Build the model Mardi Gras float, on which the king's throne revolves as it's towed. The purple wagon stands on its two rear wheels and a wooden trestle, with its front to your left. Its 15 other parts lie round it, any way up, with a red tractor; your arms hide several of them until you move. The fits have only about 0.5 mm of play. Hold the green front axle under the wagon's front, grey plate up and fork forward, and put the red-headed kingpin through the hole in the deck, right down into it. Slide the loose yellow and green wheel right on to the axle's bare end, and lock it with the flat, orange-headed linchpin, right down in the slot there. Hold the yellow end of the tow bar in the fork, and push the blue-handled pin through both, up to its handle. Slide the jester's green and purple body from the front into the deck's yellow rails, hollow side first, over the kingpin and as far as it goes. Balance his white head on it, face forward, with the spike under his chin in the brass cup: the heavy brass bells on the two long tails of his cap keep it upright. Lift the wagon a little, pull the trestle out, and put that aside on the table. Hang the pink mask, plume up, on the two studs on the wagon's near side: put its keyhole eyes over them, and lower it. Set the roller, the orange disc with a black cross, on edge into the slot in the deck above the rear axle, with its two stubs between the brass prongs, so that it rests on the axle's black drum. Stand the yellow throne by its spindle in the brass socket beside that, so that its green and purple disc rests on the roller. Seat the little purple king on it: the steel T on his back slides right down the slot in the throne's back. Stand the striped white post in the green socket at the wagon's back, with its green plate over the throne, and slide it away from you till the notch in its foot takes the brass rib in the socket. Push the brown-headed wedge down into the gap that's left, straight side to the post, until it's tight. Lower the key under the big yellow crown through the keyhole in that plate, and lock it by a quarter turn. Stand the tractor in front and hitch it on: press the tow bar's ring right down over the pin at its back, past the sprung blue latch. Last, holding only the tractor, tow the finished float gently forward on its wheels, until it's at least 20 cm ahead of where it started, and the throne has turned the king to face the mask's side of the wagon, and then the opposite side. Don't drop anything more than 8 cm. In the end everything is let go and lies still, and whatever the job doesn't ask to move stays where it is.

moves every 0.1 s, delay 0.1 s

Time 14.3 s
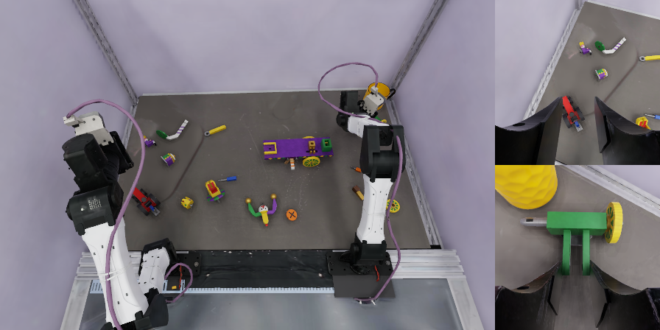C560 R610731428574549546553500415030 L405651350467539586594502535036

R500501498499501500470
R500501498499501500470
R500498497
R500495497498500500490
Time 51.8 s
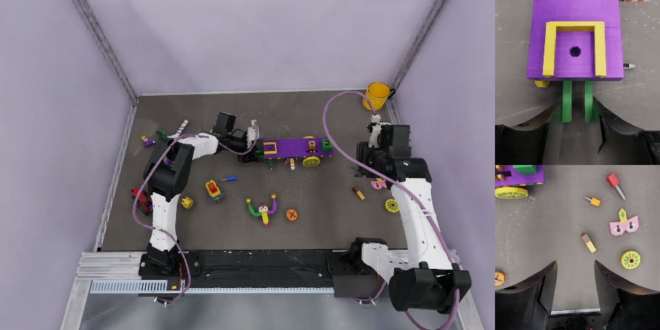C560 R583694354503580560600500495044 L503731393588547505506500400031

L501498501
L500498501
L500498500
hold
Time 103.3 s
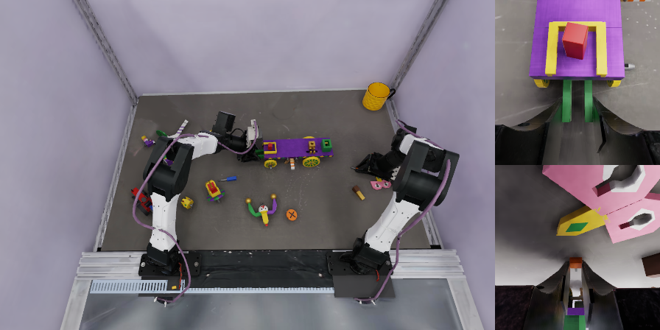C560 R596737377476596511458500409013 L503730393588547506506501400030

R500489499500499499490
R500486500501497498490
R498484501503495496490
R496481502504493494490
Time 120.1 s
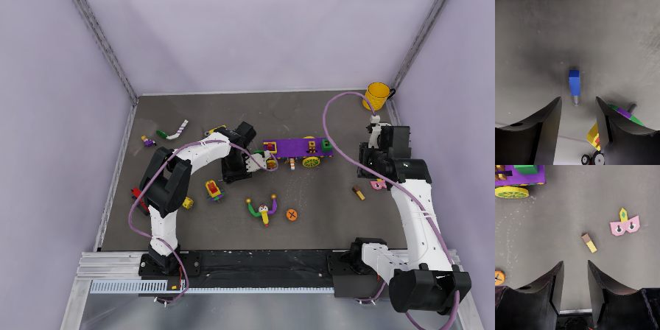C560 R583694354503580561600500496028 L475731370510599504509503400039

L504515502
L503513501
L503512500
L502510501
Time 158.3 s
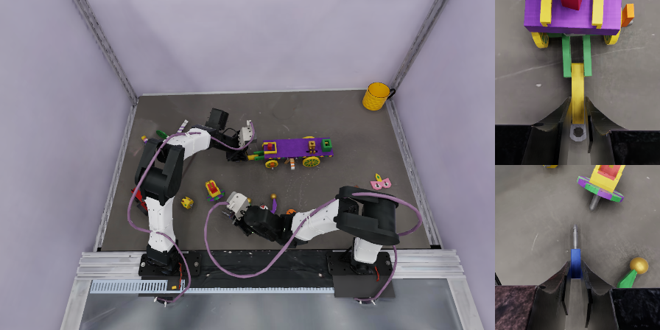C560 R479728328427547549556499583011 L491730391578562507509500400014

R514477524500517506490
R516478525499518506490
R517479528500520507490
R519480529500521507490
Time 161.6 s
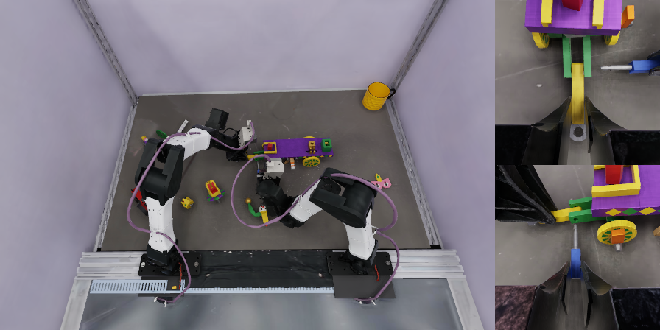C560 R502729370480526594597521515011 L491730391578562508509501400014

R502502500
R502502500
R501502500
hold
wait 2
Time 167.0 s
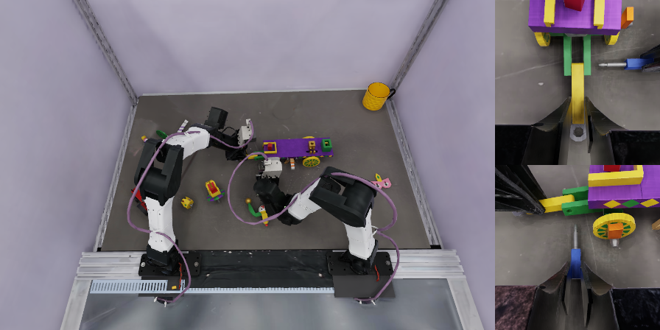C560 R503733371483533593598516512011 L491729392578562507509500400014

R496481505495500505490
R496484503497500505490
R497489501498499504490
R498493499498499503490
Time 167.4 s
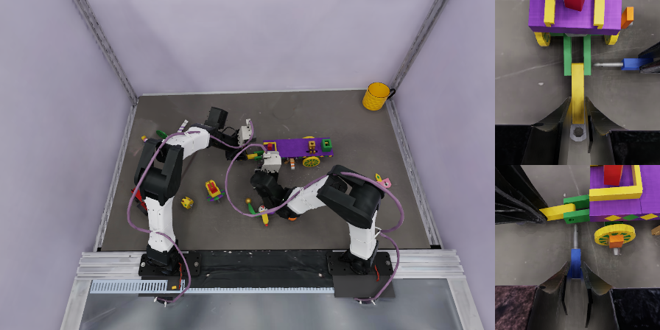C560 R502730373484537591598518509011 L491729392578562507509500400014

R498493499499499503490
R498492500499499503490
R498491500500499504490
R498491500500499503490
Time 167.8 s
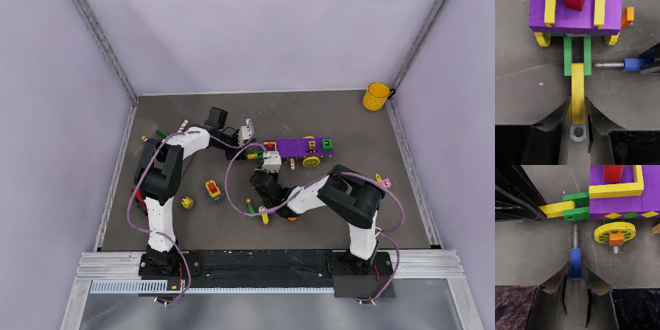C560 R502730372484539591598518509011 L491729392578562508509500400014

R498493501
R499497500
hold
hold
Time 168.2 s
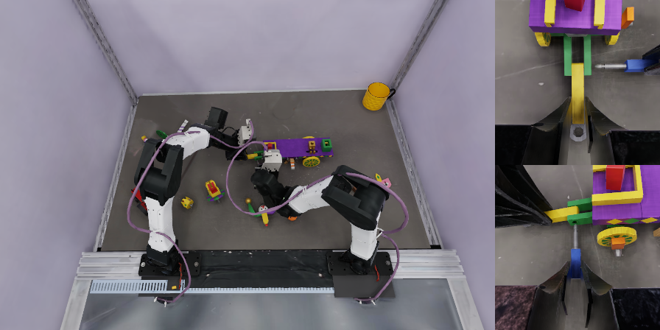C560 R501728372482538591597521510011 L491729392578562508509500400014

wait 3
R500500502
R499500503
R499500504
R499501504
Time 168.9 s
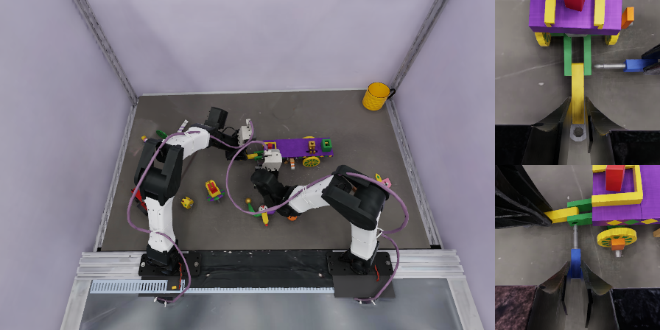C560 R501728373483538591597521510011 L491729392578562508509500400014

R499503503
R500505503
R500506503
R500507504
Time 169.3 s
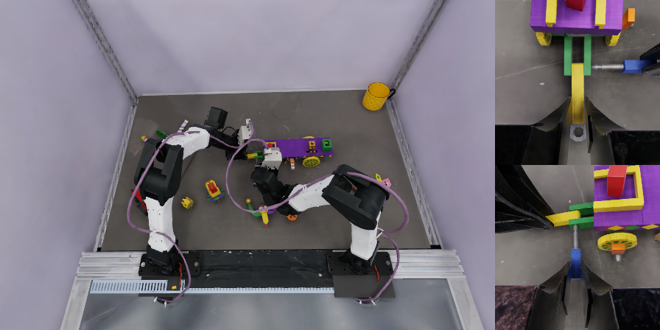C560 R501727374482538591597522510011 L491729392578562508509501400014

R500507504
R500507505 L501500498
R500507506 L501500497
R500507507 L501500497
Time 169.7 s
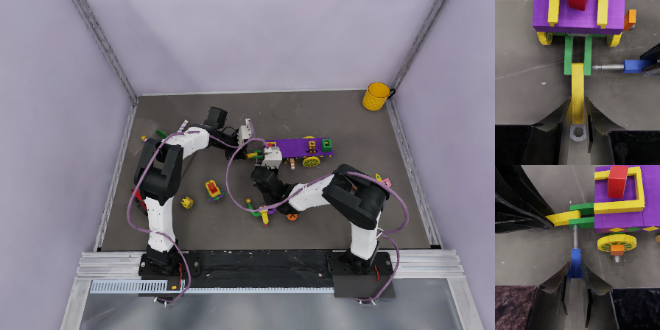C560 R501726374482538591597522510011 L491729392578562508509501400014

R500507507 L500500498
R500507509 L500501498
R501506510 L500501498
R501505511 L500500498
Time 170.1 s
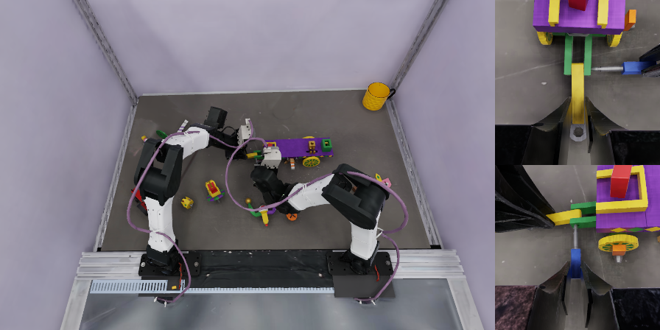C560 R500727374481539590597522511011 L491728392578561508510502400014

R502504510 L500501498
R503504510 L500501498
R503503510502502499490 L500501498
R503503510502502499490
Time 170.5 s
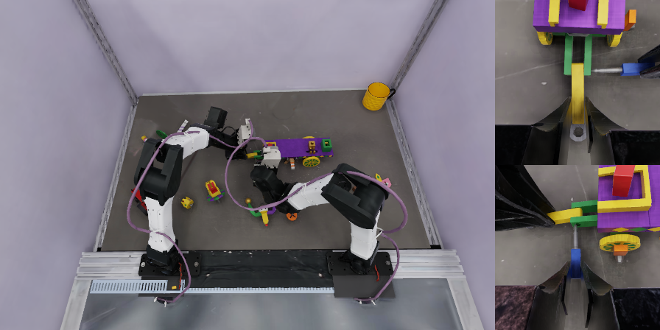C560 R500728374480540589597522511011 L491728392578561508509502400014

R503503510502502499490 L500501498
R503502510502502499490
R503500509503502500490 L500500498
R503497509503503501490 L500501497
R503496508503503501490 L500501497
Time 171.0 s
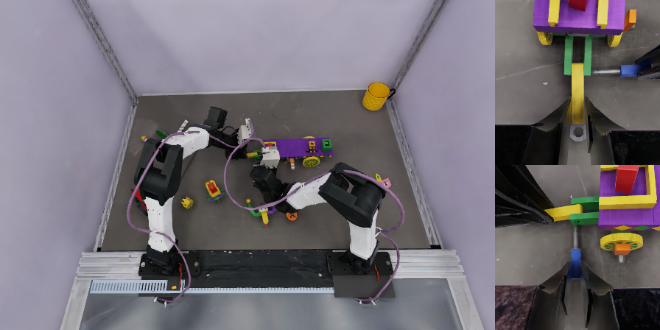C560 R500729375480541589597520512011 L491728393578561509510503400014

R503495507503503501490 L500500497
R503495507503503501490 L500500497
R503495507503503501490 L500501497
R503495507503503501490 L500501497
R503495507502503502490 L500501497
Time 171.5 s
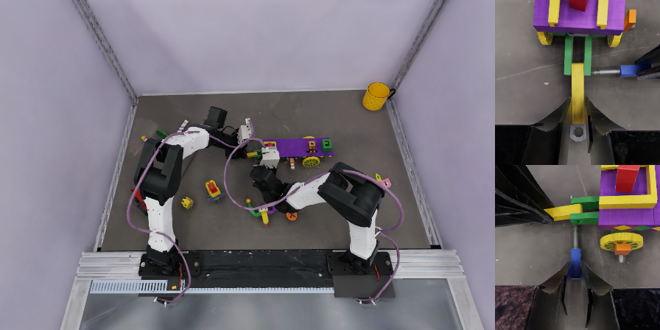C560 R500730375480541589597520512011 L491728393578561509510503401014

R503495507502503502490 L500501497
R503495507502503502490 L500501497
R503498501503506502490 L500500497
R502501495503509502490 L500500497
R501502492503509501490 L500501497
R500502490502509500490 L500500497
R502499491501506500490
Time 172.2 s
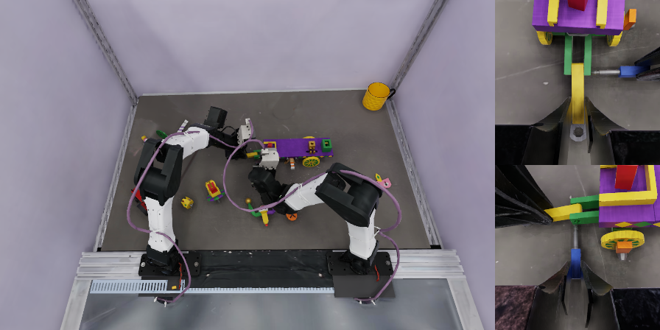C560 R499730375483539590598520510011 L491728393578562509510502400014

R504496492500504500490
R505493493500503500490
R505490493
R505490495
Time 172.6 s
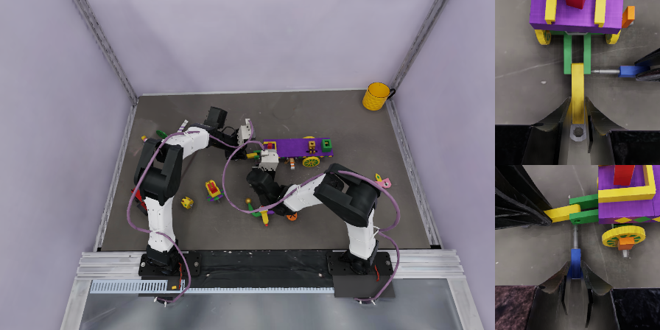C560 R499730374485539591598520508011 L490729392578562508510501400014

R505489497501503500490
R504489498501503501490
R504489497501503501490
R504489497501503501490
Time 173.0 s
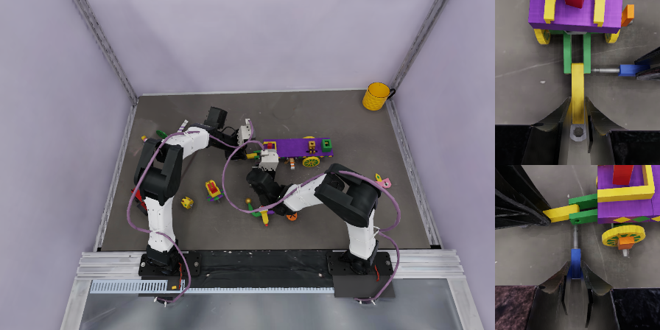C560 R500730374485539591598519508011 L490729392578562508510501400014

R504489497501503501490
R504489498501503501490
R504489497502503501490
R503490497502503501490
R502493498
R500496498
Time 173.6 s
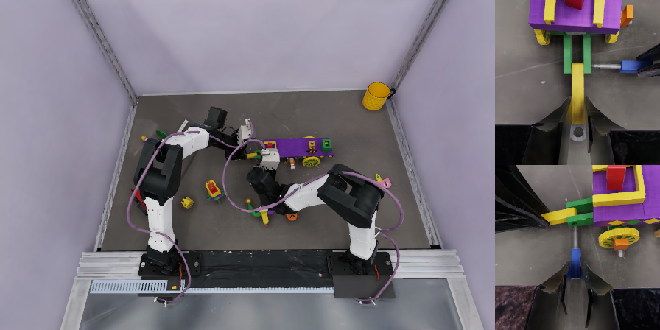C560 R501728374487539591598520506011 L490729392578562508510500400014

R499500497 L500501503
R500500497 L500501503
L500501503
L500501503
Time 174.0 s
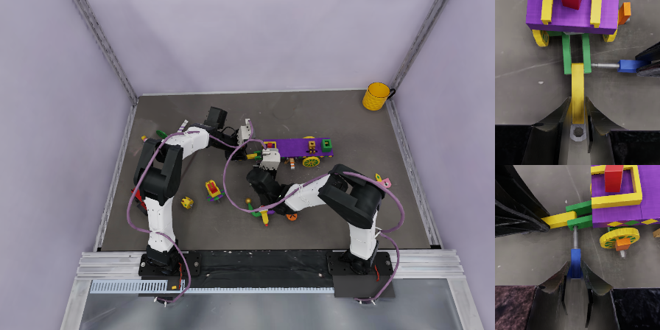C560 R501727374488538592598520505011 L490728391578562507509500400014

L500501503
L500501503
L500501503
R500499500501498501490 L500501503
R499498501502496501490 L500501502
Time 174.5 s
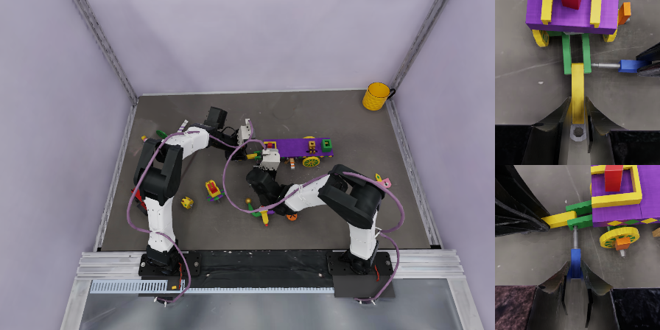C560 R501727374488538592598520505011 L491728391578562507509500400014

R499498501502495501490 L500501502
R498498501502493501490 L500501502
R497499502502493501490 L499501502
R497501501502492500490
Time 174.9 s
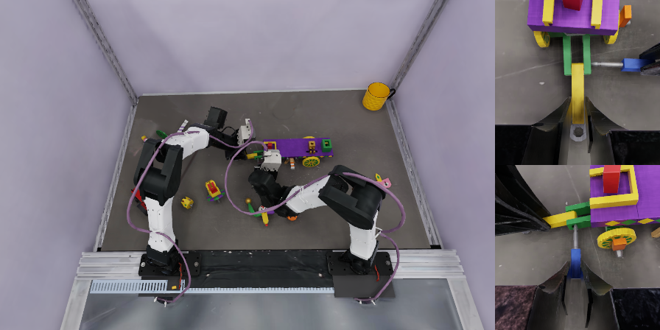C560 R501726374487535593597522506011 L491728392579561508509501400014

R497506501500492499490
R497511498498491497490
R496514497497491497490 L498501501
R494516497496491496490 L498501501
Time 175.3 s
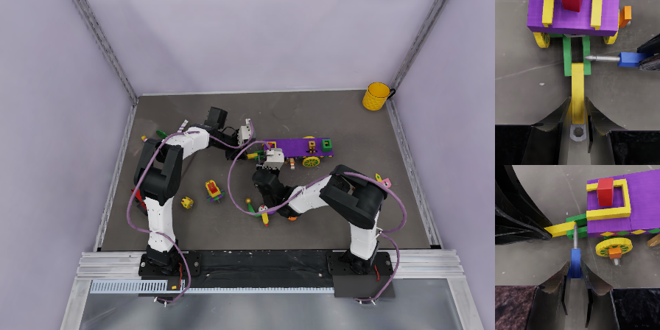C560 R502724376486531594597523507011 L491728392579561508509501400014

R493518497495491496490
R492519497494491496490
R492519498494491496490
R491519498494491496490
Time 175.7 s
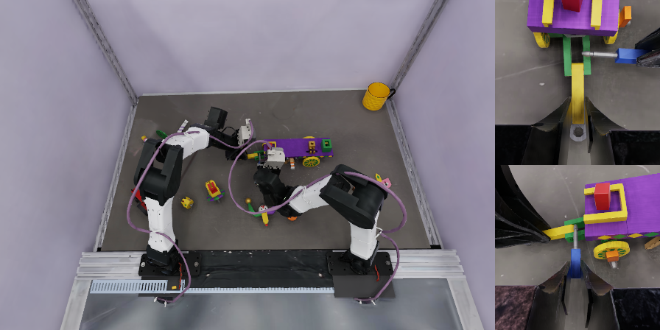C560 R503724376487530595597523506011 L491728392579561508509501400014

R490519499494490496490
R489518499494490496490
R488518500494490496490
R488518500494490497490
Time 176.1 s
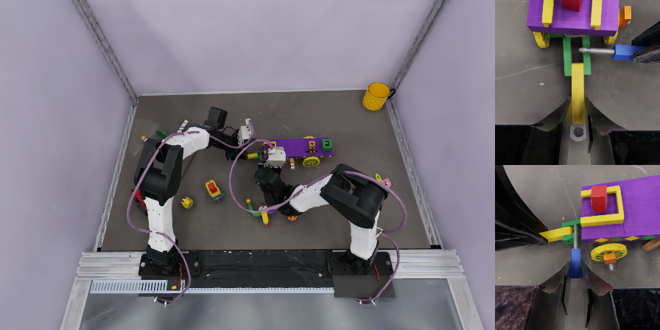C560 R504724377487530595597523506011 L491728392579561508509501400014

R487517499494490497490
R487518498494490497490
R486518497494490497490
R486518497494490497490
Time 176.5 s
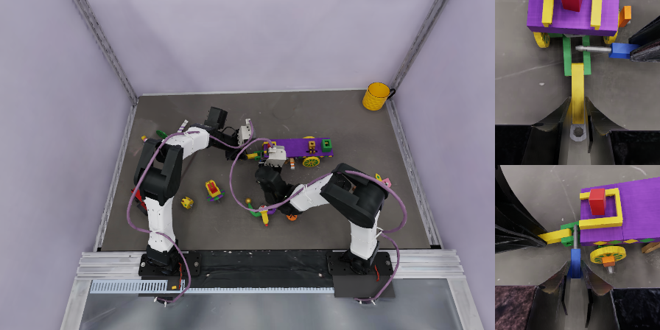C560 R504724378487530595597523506011 L491728392579561508509501400014

R486518497494490496490
R488518496495491496490
R491517495495493496490
R494513495496494497490
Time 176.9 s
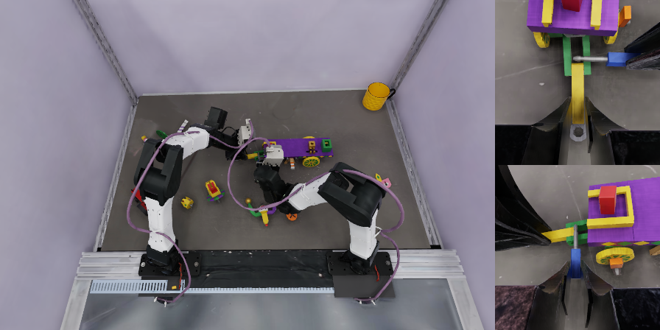C560 R502725378484531594597522509011 L491728392579561508509501400014

R496508496497496499490
R499508496497497498490
R501508496497498498490
R501508496498499498490
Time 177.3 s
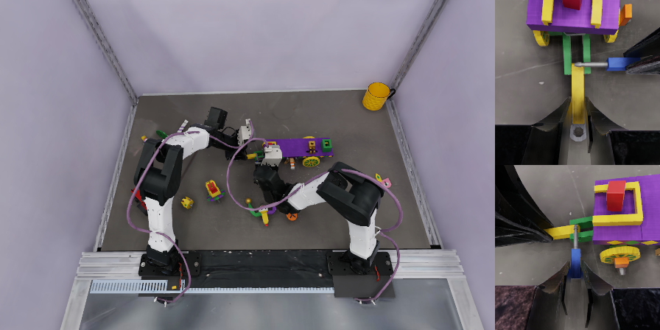C560 R501726378481532593597522512011 L491729392578562508509501400014

R501508496498499498490
R501508496
R502508497
R502507497
R502507497
R502507497
R502507497
R502507497
R502506497
R502506498
R502506498
R502506498
R502506498
R502505498
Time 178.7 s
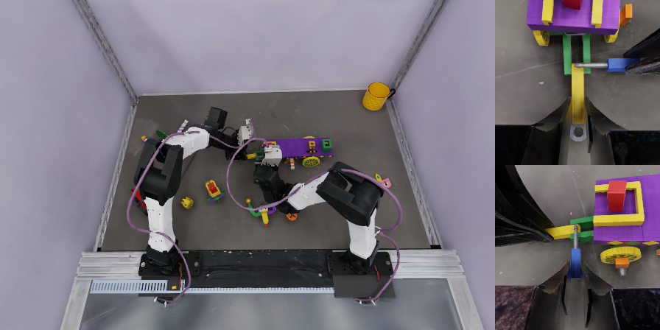C560 R501726378481532593597522512011 L491729392578562508510501400014

R502505498
R502505497
R502505498
R502505498
R502505498
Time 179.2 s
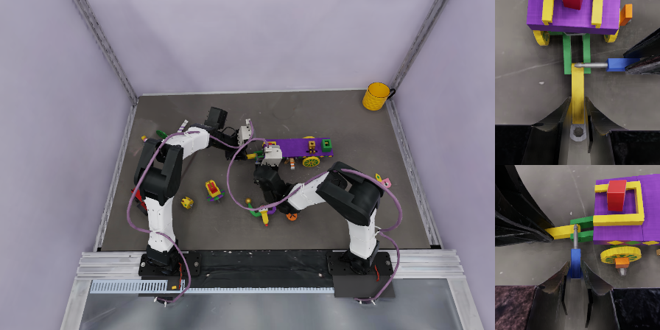C560 R501726378481532593597522512011 L491729392578562508510501400014

R502505498
R502504499
R503502499
R503501500
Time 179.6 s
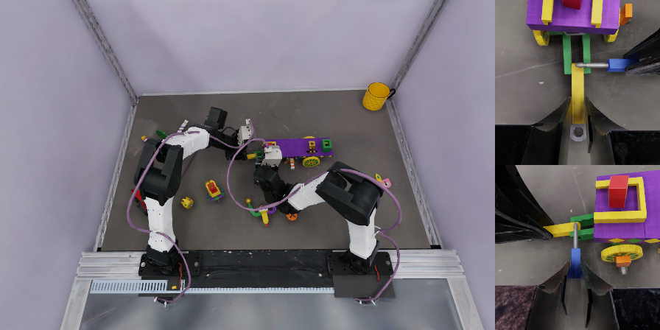C560 R501727378480533592597522513011 L491729392578562508510501400014

R503500500
R503497502
R502496503
R501495503502502501490
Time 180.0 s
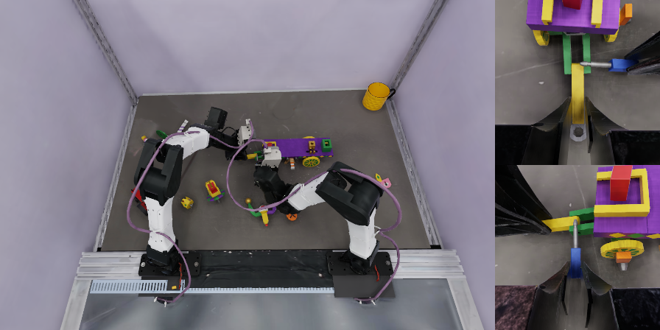C560 R501729377479536591597520514011 L491729392578562508510501400014

R501494503502502501490
R501498497501501500490
R501502491499500499490
R502502488
R502499487
R502500486498499500490
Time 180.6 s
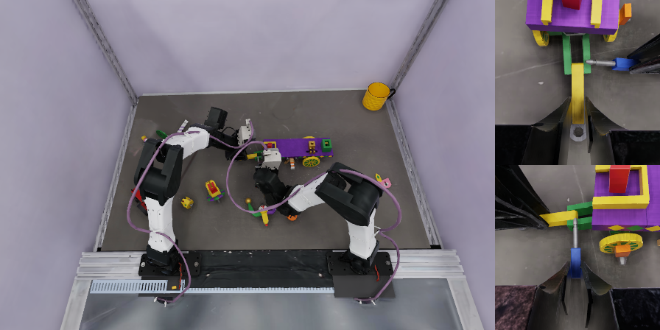C560 R502731375480538590597518514011 L491729392578562508509500400014

R499494488499499502490
R499496489494498501490
R499498491490497500490
R498498493488497500490
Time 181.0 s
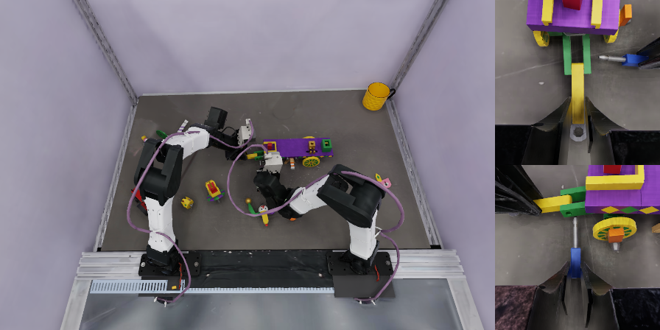C560 R504732372481541589598516513011 L491729392578562508509500400014

R496497496487496500490
R495496496487496501490
R495495496487495502490
R494494497487495502490
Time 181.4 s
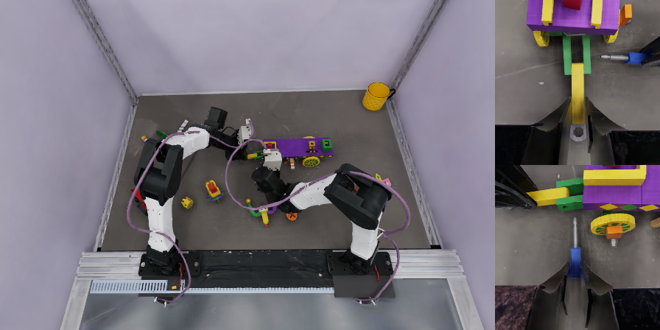C560 R504733371482551584598515512011 L491729392578562508509500400014

R494492498488496503490
R492489501491497504490
R491485504495498506490
R491484504498498506490
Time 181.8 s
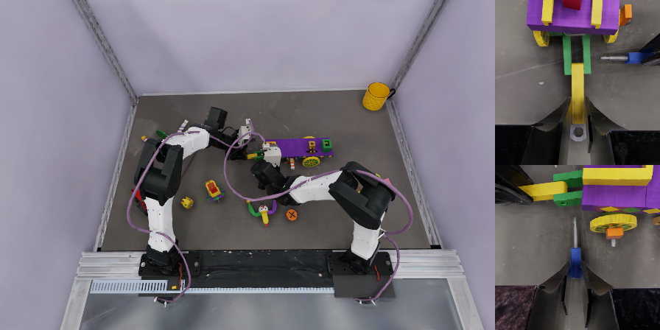C560 R504733371482559579598515512011 L491729392578562508509500400014

R491484504500498506490
R491484504501498506490
R491484504501499506490
R491484504501499506490
